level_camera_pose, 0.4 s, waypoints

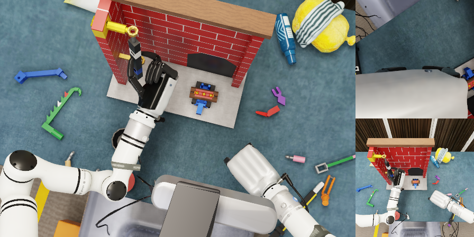R 155 1189 78, -10 99 -3, -70 -5 72, 28, tips -13 75 128, -11 125 134, -17 90 80, -35 89 75, -54 94 72. L -97 1055 336, -62 -16 77, 76 12 64, 16, tips 20 76 128, 23 115 133, 24 86 78, 40 87 71, 58 93 65. Camera 1360, 0 98 18, 100 0 0
R539797270490599497430495572028t500500500i500500500m500500500r500500500l500500500 L476764334438484577576512564016t500500500i500500500m500500500r500500500l500500500

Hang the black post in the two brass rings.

R539797270490599497430495572034 L475762334436484575575512565000
